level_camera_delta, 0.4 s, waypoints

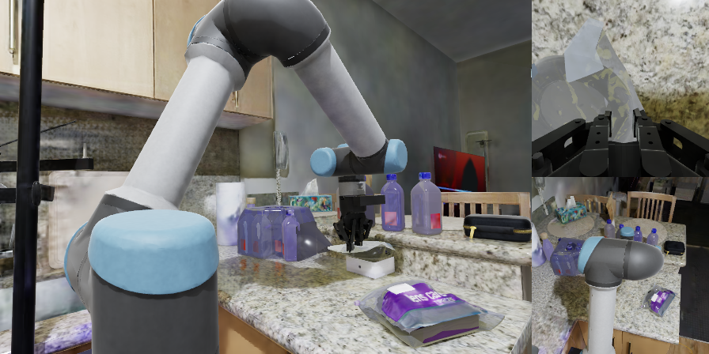R 252 190 798, 1 100 0, -91 1 -42, 20. Camera 271, 0 -3 100, 100 3 0

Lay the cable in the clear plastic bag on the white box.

R503509503500500500480
